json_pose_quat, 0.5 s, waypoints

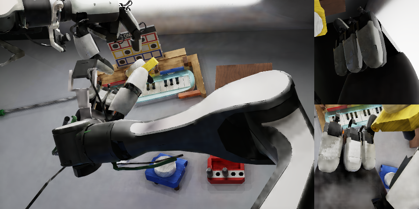R 463 61 166, 70 -69 -19, -28 -51 81, 73, tips 35 123 72, 41 23 80, 22 76 5, 36 77 -8, 48 76 -26. L 500 85 200, -45 -68 -58, 85 -52 -6, 59, tips 36 -109 67, 36 -24 70, 23 -70 6, 37 -68 -8, 51 -65 -21. Camera 6 -211 719, 56 29 -77, 20 -96 -22
{"right": {"position": [0.463, 0.061, 0.166], "rotation": [0.488, 0.769, 0.076, 0.406], "gripper": 0.073, "thumb": [0.035, 0.123, 0.072], "index": [0.041, 0.023, 0.080], "middle": [0.022, 0.076, 0.005], "ring": [0.036, 0.077, -0.008], "little": [0.048, 0.076, -0.026]}, "left": {"position": [0.500, 0.085, 0.200], "rotation": [0.201, 0.769, 0.446, -0.412], "gripper": 0.059, "thumb": [0.036, -0.109, 0.067], "index": [0.036, -0.024, 0.070], "middle": [0.023, -0.070, 0.006], "ring": [0.037, -0.068, -0.008], "little": [0.051, -0.065, -0.021]}}

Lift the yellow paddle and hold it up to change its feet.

{"right": {"gripper": 0.029}, "left": {"position": [0.487, 0.064, 0.185], "rotation": [0.198, 0.773, 0.439, -0.413], "gripper": 0.065, "thumb": [0.036, -0.108, 0.067], "index": [0.036, -0.025, 0.070]}}
